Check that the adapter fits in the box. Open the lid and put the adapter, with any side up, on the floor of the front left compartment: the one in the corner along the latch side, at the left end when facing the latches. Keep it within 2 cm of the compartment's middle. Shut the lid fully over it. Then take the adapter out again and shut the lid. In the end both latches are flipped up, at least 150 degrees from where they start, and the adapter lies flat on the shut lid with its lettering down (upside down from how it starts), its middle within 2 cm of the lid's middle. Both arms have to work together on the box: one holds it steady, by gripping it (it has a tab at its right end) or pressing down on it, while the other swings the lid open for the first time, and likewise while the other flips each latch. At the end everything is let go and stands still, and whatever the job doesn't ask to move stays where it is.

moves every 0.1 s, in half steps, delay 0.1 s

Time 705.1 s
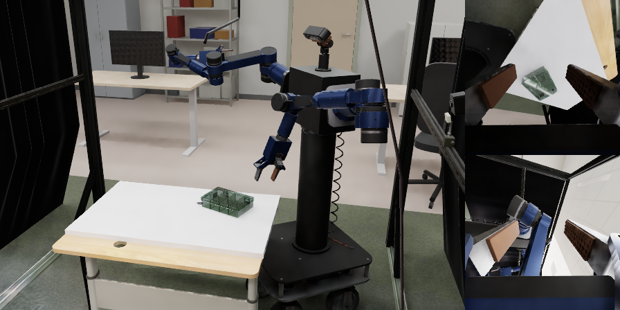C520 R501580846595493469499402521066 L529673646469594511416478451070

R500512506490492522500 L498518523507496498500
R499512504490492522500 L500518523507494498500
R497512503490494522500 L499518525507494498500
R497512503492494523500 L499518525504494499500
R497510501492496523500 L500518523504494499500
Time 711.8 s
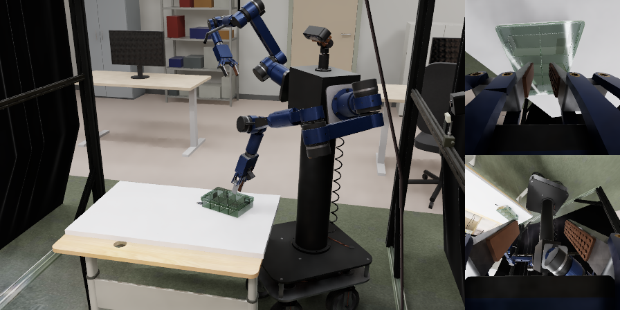C520 R499607845535577446579507561066 L502699680473594521439500421023

R501522492491498512500 L474500514499498497500
R500522494491500512500 L474502512
R499512496495500509500 L485502507
R501514492495498509500 L485500507
R500522489494498511500 L478500509498498499500
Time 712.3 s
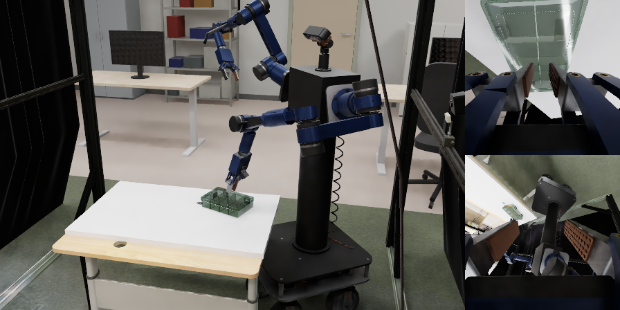C520 R499612844527576442577519561066 L497699682474594520439500421023

R500526489493498512500 L475500510
R500526489493496512500 L476502513499500497500
R500524487493496512500 L476502513
R501520492495500509500 L482500508
R498518489495498509500 L485500507498498499500
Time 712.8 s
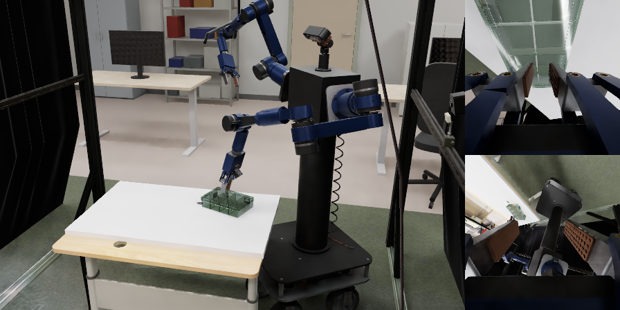C520 R499618841521576438572530562066 L490699685475595519440500420023

R497520486494496511500 L482500508
R500524487497498508500 L480500510
R499524485495496509500 L480502510499500497500
R498526487495498509500 L480502510
R498526487495498509500 L481500510
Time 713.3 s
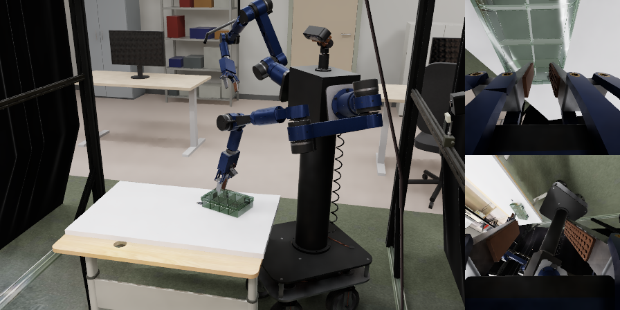C520 R499624838516574435567540562066 L485699687476596517441500419023

R498520489497498508500 L483500507
R498518487497496508500 L485500507498498499500
R498520482495494507500 L484500509
R495520479493494508500 L481500510
R490518475491492514500 L482502508501500498500
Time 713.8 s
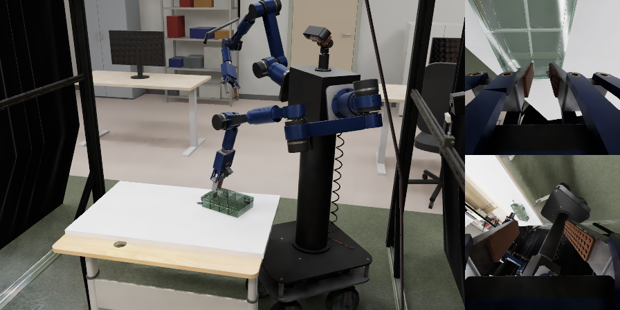C520 R498630835512574433563546562066 L481699689477596516442500419023

R496522482497496509500 L483502507
R496522482497498508500 L482500508499498497500
R497520480495496509500 L482500508
R497516484495496507500 L487500508
R497516484498498506500 L487502506
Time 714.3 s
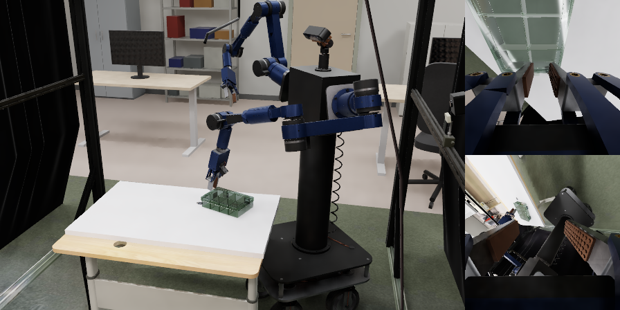C520 R497636830509572431556554563066 L476700690478596516442500418023

R496518482497496508500 L485500507
R497520480497496508500 L484500509498500499500
R496520477495496507500 L484500509
R496518477495496509500 L484500509
R497518480497494509500 L483502507499498497500
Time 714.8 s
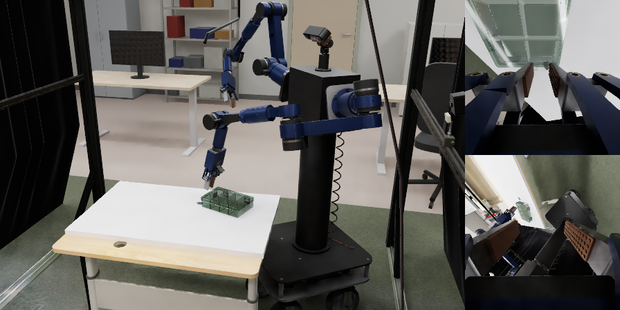C520 R496641825506570429550559563066 L472700692479597515442500418023

R497518480497496508500 L483502507
R495518479495496507500 L486500510
R498512489 L492500505
R498508489499498504500 L492500505
R497510484500496506500 L488500504
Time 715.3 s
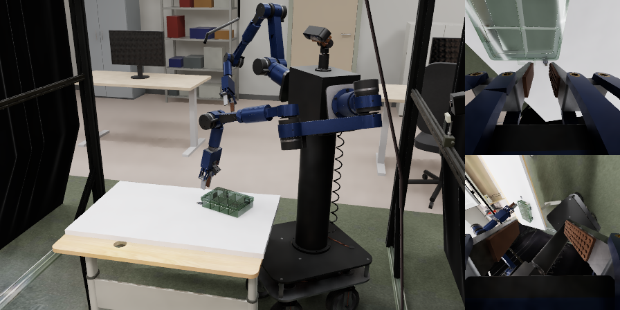C520 R495645821504569428545563563066 L469700694480597514443500418023

R495510483498496506500 L488500504
R495510485 L490502505498500499500
R497510486499498504500 L492502505
R498508487498498506500 L494500506
R498506489 L492500504
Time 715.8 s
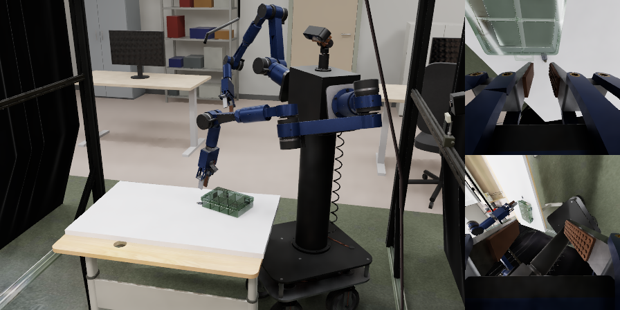C520 R494648817503568427540566563066 L466700695480597514443500418023

R499506491499498502500 L492500504501498498500
R497506490 L494500504
R499506491499498502500 L494500504
R498504493499498504500 L495500502
R498504495 L495500502
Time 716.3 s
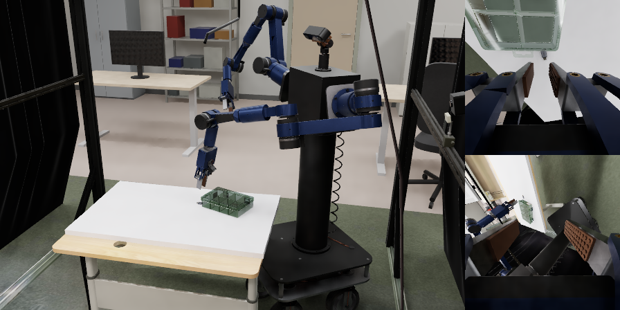C520 R493649815502568427537567564066 L464700695481597514444500417023

R498504493 L495500502
R500504494499498502500 L497500503
R499502496 L497500501
R499502497 L497500501
R499504496499500502500 L497500501
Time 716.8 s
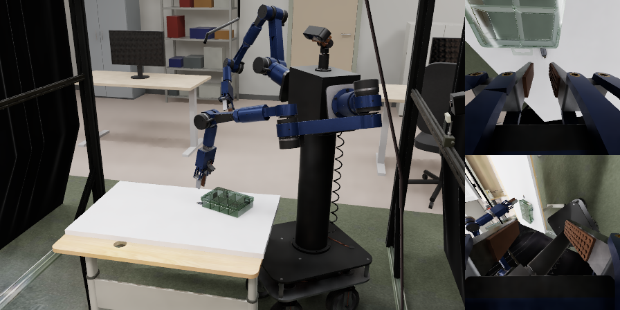C520 R493650813502568426536568564066 L463700696481597514444500417023

R499504496 L497500501
R499502496499498502500 L497500501
R499502496 L497500503498500499500
R499502496 L497500503
R497502497 L497500503
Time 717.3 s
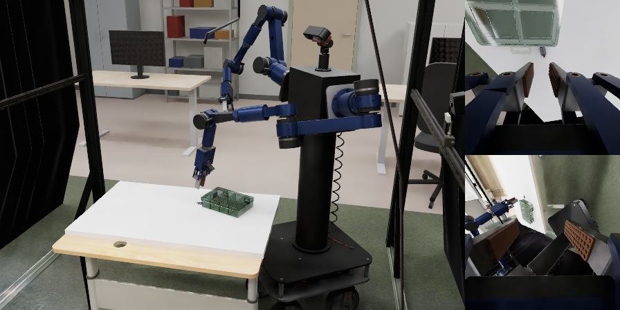C520 R493651812502567426534569564066 L462700696481597513444500417023

R497504497499500502500
R499504496 L497500501
R501502496
hold
hold
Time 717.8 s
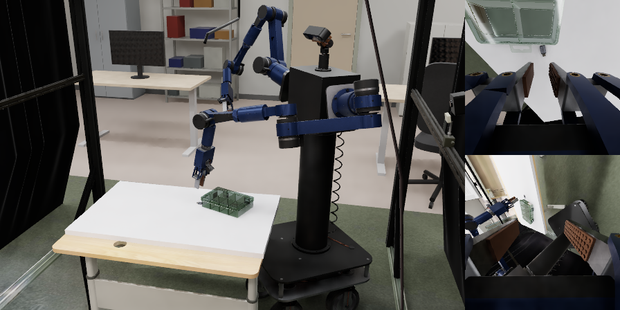C520 R492652811501567426533570564066 L462700696481597513444500417023

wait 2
L494530498
L492586493503500503500
L498600493503498503500
L504554495
L504512501
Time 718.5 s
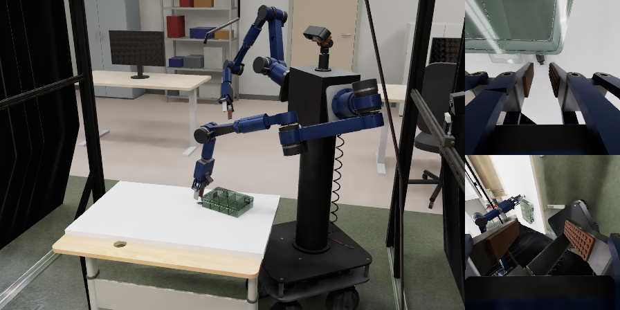C520 R492652811501567426534570564066 L461714695479597514445500417023

hold
hold
hold
hold
L498502499
L498504499
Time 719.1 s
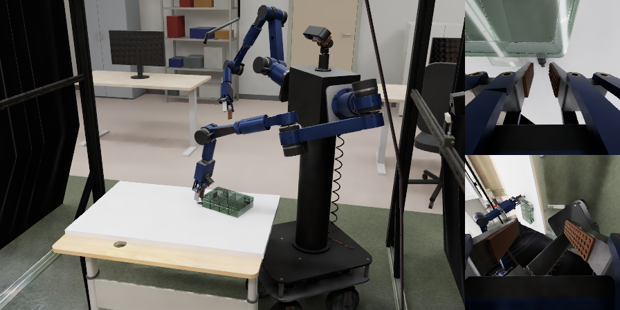C520 R492652811501567426534570564066 L461715695479597514445500417023

L500504500
L500504500
L498506499
L498506499
L500506500
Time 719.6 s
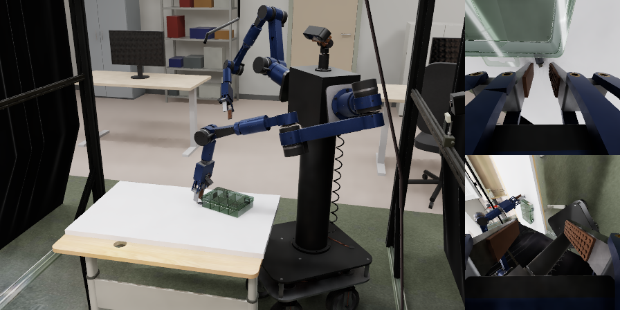C520 R492652811501567426534570564066 L460715695479597514445500417023

L499506502
hold
L500504500
L500504500
L500504500
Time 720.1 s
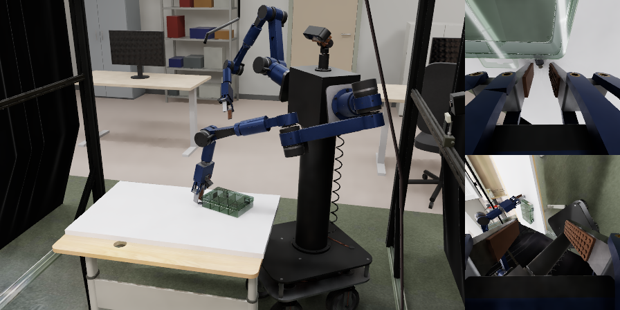C520 R492652811501567426534570564066 L460717695479597514445500417023

hold
L500504500
L500506500
L500506500
hold
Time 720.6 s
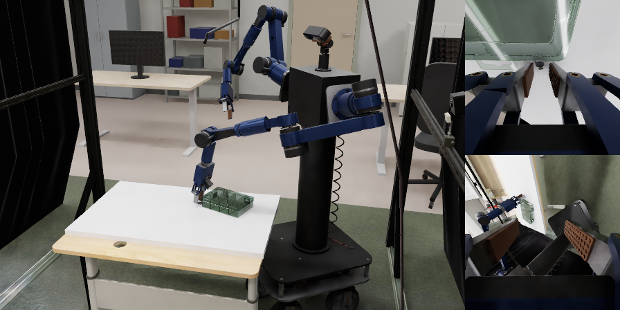C520 R492652811501567426534570564066 L460718695479597514445500417023

L500504500
L500504500
L500506500
hold
L500504500
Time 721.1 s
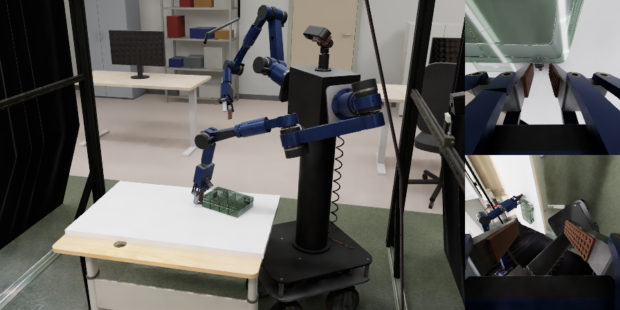C520 R492652811501567426534570564066 L460719695479597514445500417023

L500504500
L500504500
hold
L500504500
L500506500
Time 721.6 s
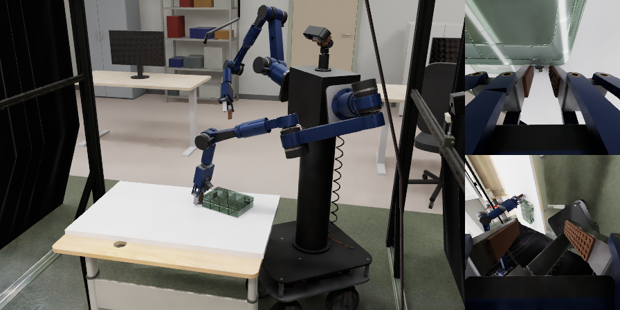C520 R492652811501567426534570564066 L460719695479597514445500417023

L500506500
L500500500
L500500500
L499500497
L501498498
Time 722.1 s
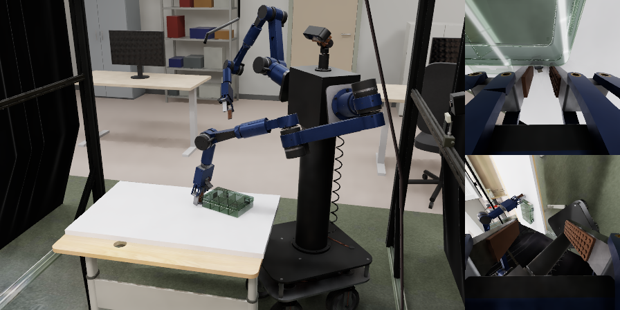C520 R492652811501567426534570564066 L460720695479597514444500417025

L503496499
hold
L500500500500500500494
L500500500500500500494
L500500500500500500486
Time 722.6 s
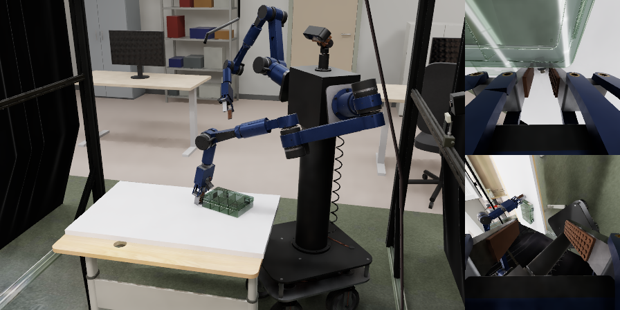C520 R492652811501567426534570564066 L461719695479597514444500417021

L498500499500500500490
L500500500500500500494
L500498500500500500495
L500500500500500500495
L500498500
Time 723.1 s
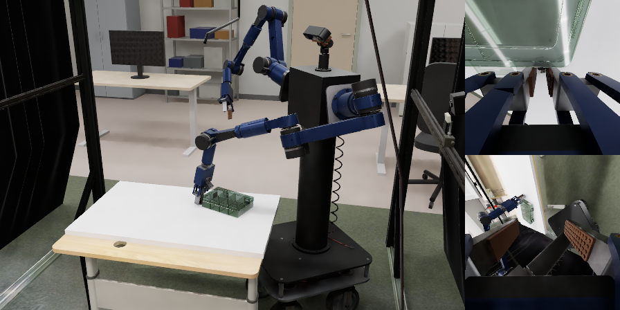C520 R492652811501567426534570564066 L461719695479597514444500417014

L500494500
L500496500
hold
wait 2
L500486500
L500474500
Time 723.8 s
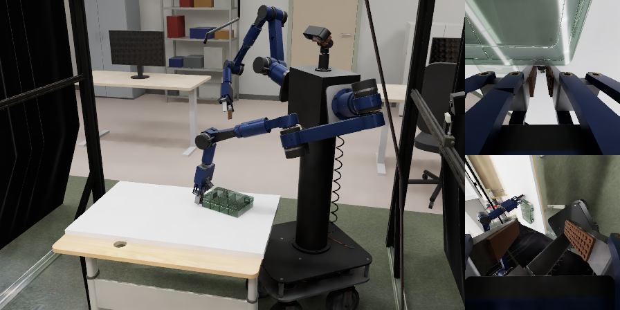C520 R492652811501567426534570564066 L461718696479597514444500417014

L498448499
L498428499
L498422495
L501426496
L499456496
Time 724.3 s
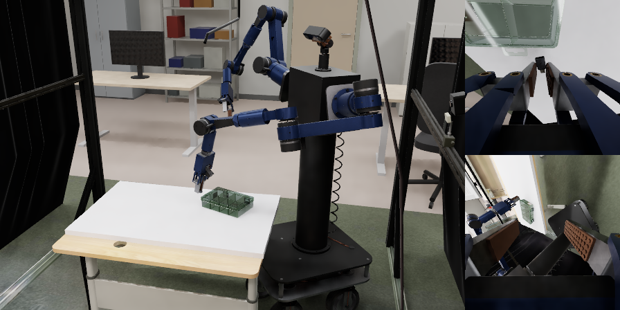C520 R492652811501567426534570564066 L461703695479597514444500417014

L499486497
hold
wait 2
L501502498
L508504495
L519504490
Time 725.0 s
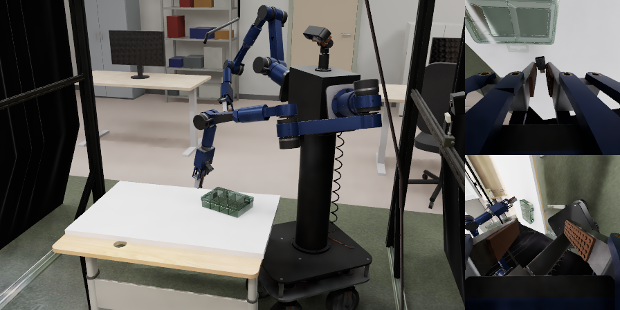C520 R492652811501567426534570564066 L462700695479597514444500417014

L527506484496500499490
L535508479
L547510477498500499490
L556508469499500497504
L563506467496502499500
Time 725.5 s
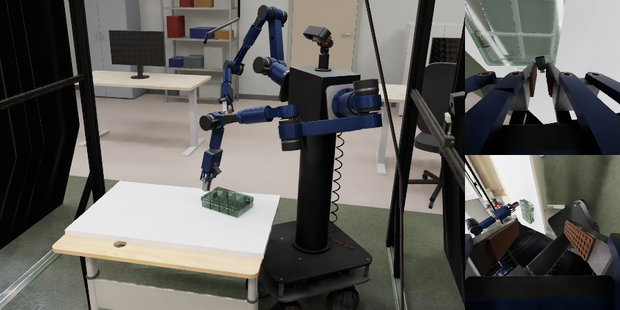C520 R492652811501567426534570564066 L471702690480597512445499417014

L569506468496502499490
L575504468
L581500465500500500504
L586498467
L587496470
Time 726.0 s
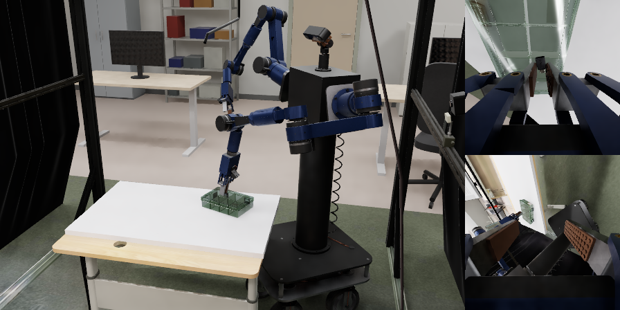C520 R492652811501567426534570564066 L491702682481598511444498417014

L589492473501502503490
L587490476
L584490479504502501504
L576490483
L567490484502500501500
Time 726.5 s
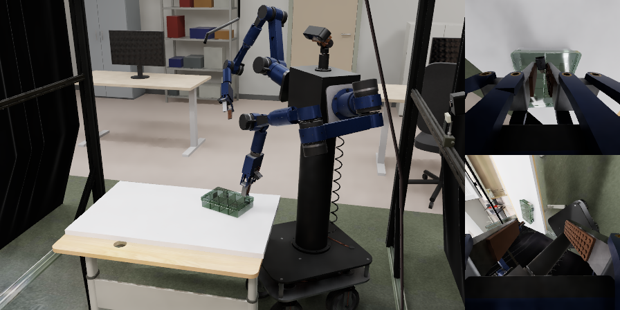C520 R492652811501567426534570564066 L514700676480597513444499417014

L555492490504500501490
L541494493
L523496496500500500504
L510498497
hold
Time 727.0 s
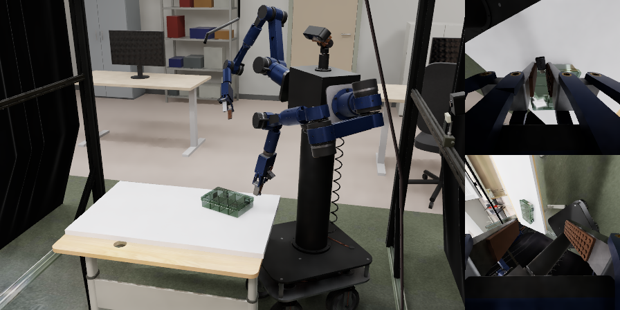C520 R492652811501567426534570564066 L525699674479597514444500417014

L500500500500500500490
hold
L500500500500500500504
L498522499
L496574501
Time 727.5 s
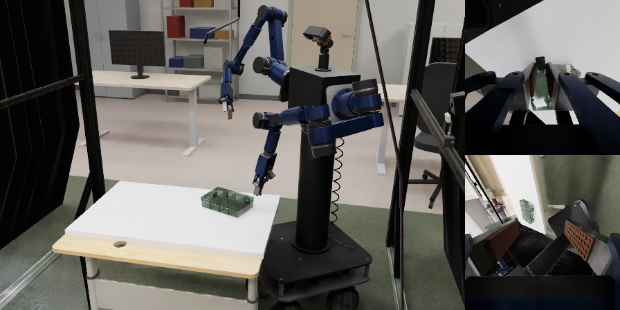C520 R492652811501567426534570564066 L525699674479597514444500417014

L502612501500500500490
L512596502
L510546502501500498504
L504510501
hold
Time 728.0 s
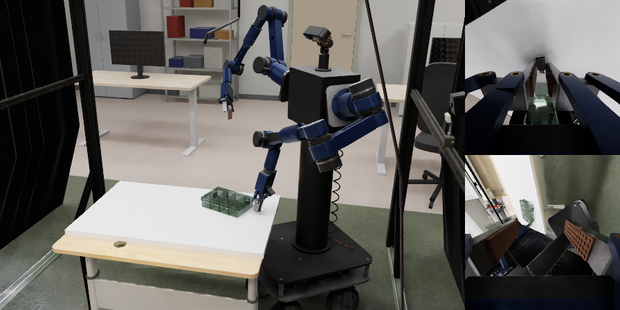C520 R492652811501567426534570564066 L525717674479597514444499417014

L500500500500500500490
hold
L500502500500500500504
L500504500
L500504500
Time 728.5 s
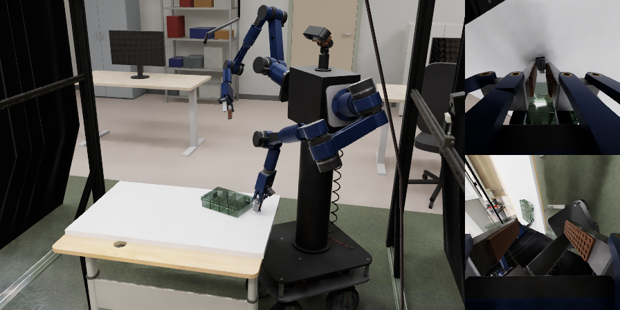C520 R492652811501567426534570564066 L525717674479597514444499417014

L500504500500502500490
L500504500
L500504500500500500504
L502504501
L500506500
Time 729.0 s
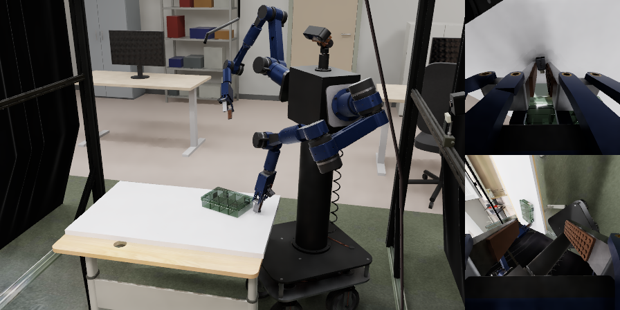C520 R492652811501567426534570564066 L525718674479597514443500418013

L500504500
L500504500500500500490
L500506500
L500504500500500500504
hold
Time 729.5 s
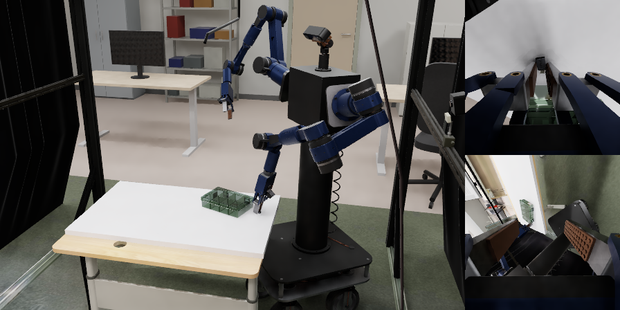C520 R492652811501567426534570564066 L525719674479597514443499418013

L500500500
hold
hold
L500500500498500499514
L500498500498500499514
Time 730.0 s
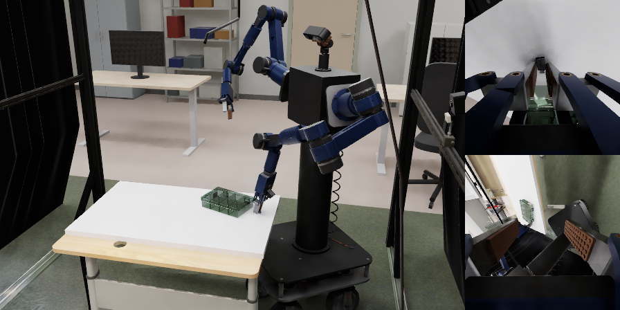C520 R492652811501567426534570564066 L525719673479597514443499418014

L500498500500500500511
hold
L499472502506506506515
L499444502512512515515
L498436495511512517510
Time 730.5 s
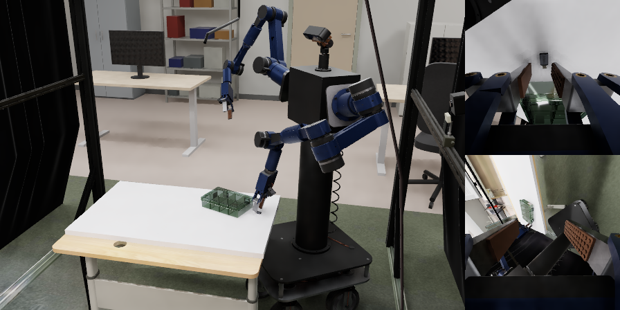C520 R492652811501567426534570564066 L525715674476595518441500419034

L498436495511512517500
L497462497507508509500
L498490495
hold
hold
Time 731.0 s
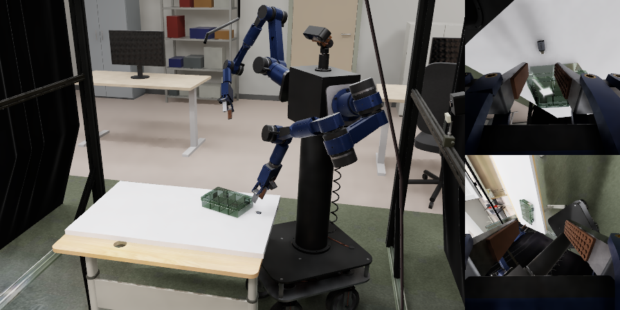C520 R492652811501567426534570564066 L525705673470592526435500424040

hold
R497500497497498501500
R489498490494498504500
R478494479490500509500
R469492469484502514500
R459490462479502516500
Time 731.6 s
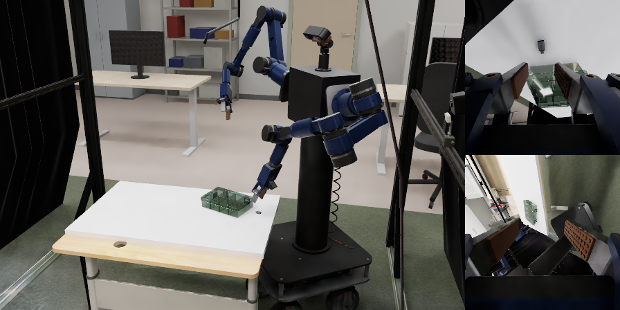C520 R489651808498563422529575560066 L525705673470592526435500424040

R450488456477502517500
R443486452475504521500
R438484448473506522500
R432484446473508522500
R428486446472512524500
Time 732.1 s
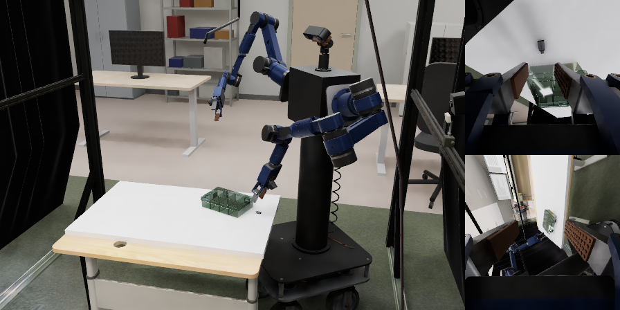C520 R474647796485543411515590540066 L525705673470592526435500424040

R427488448472514524500
R427496450475518521500
R428504451476520519500
R433512450479520518500
R439524450483522513500
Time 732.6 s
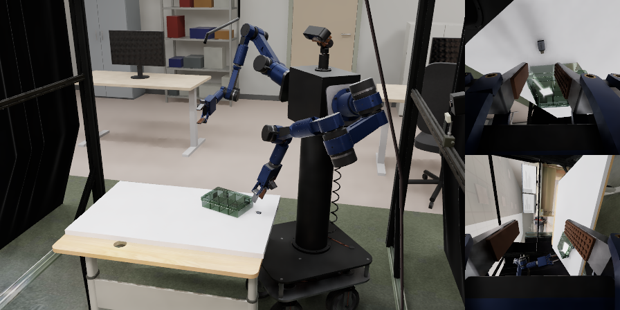C520 R454646784463516408498598518066 L525705673470592526435500424040

R447534447487522508500
R458546440490520505500
R470556436493520502500
R485566431496518499500
R501572422500514494500
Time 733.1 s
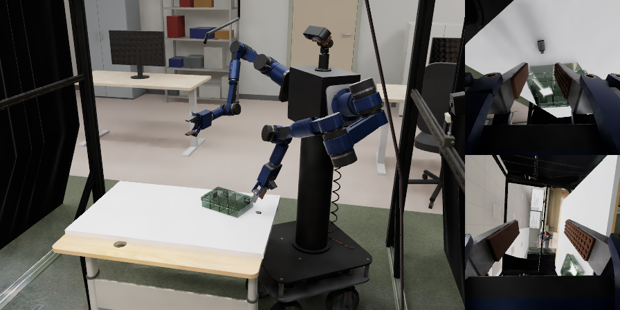C520 R441658770445506417493599511066 L525705673470592526435500424040

R514576416503510491500
R528576410506506489500
R544574407509502488500
R557570406509500488500
R568566407509496486500
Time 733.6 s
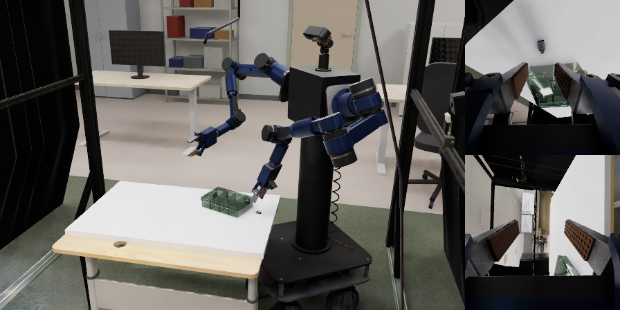C520 R447678748439516422502598519066 L525705673470592526435500424040

R576558408509494486500
R577548415509492488500
R579542422508490490500
R573534433508490490500
R567526444507490492500
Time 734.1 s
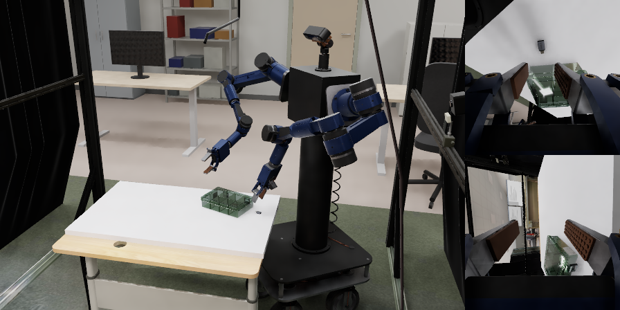C520 R466692727447529421510595528066 L525705673470592526435500424040

R554518456505492493500
R541512468502494494500
R524506481
R509502493
hold
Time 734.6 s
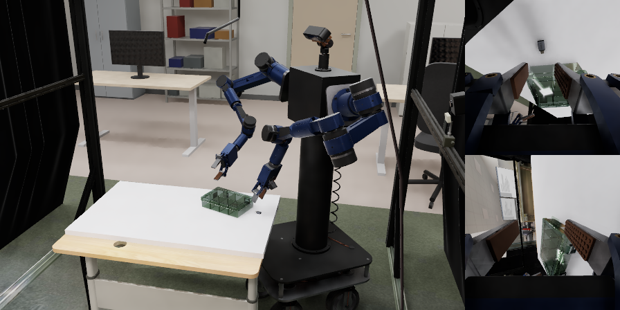C520 R477696718452534419513594532066 L525705673469592526435500424040

hold
hold
hold
R498510495502500501460 L500506506
R493520489502500501460 L498514512
R492524487500498500469 L498518516
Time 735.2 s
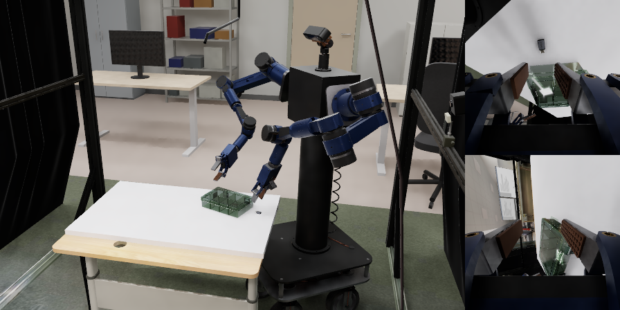C520 R477698718452534419512594533048 L524706674469592526435500424040

R497514490500498500488 L500510511
R496514492 L500510511
R496520488 L498516512
R494524487 L498518516
R497514490 L500510511
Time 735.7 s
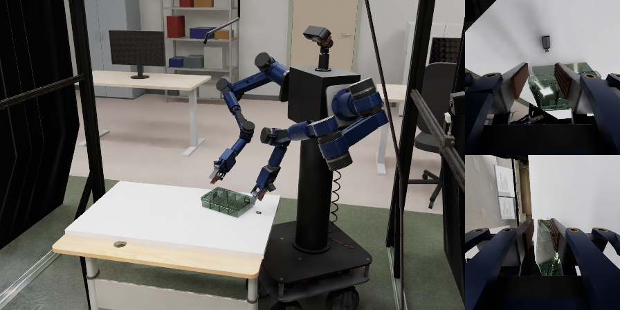C520 R475702715453534419511594533024 L524710677469592526435500424040

R497514490 L501502504
R495520490
R496520488
R499516491
R499514491
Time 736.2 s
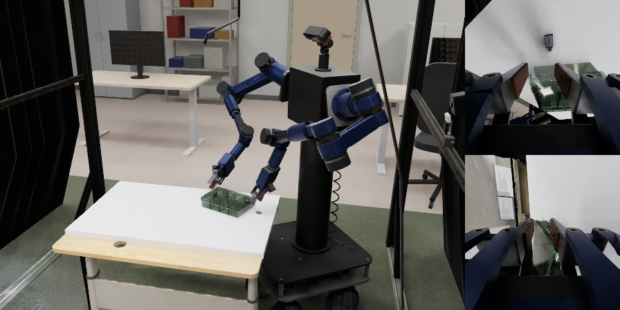C520 R473707712453534419511594533024 L524710678469592526435500424040

R495514490
R495512490
R496510492
R496510492
R498508493
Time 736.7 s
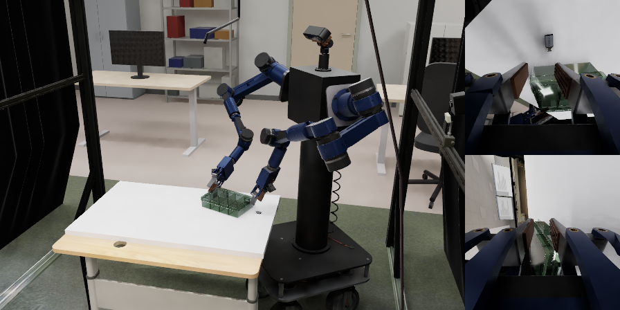C520 R472710710453534419512594533024 L524710678469592526435500424040

R498506493
R496504492
R496504492
R496504492
R496502494
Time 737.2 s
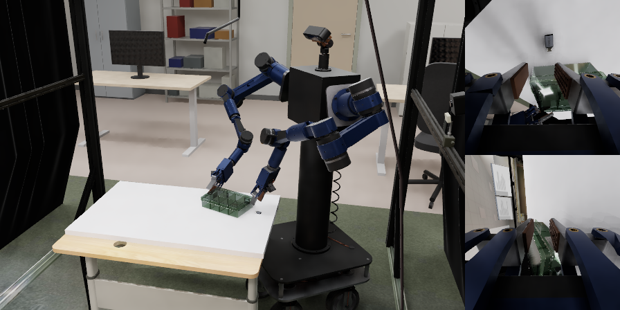C520 R472712709453535419512594533024 L524710678469592526435500424040

R498502495
R498502495
R498502495
R499502496
R499502496
